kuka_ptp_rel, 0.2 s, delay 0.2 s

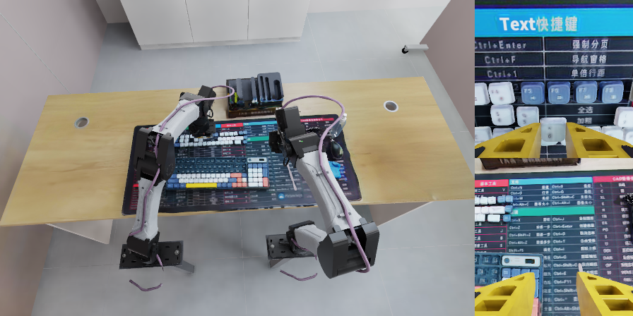R joints 11 68 61 -47 7 9, 309 -209 205, 59 -1 -81, -1 -100 1, 30. L joints -23 136 115 -63 -2 -23, 449 65 37, 12 0 -99, 0 -100 0, 16. Camera -123 -48 936, 45 -1 -89, -6 -100 -1

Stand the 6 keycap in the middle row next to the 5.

R: GRIP(30.1)
L: PTP_REL {A1 -0.02, A2 0.34, A3 -0.02, A4 0.19, A5 -0.10, A6 -0.02}
L: GRIP(11.6)
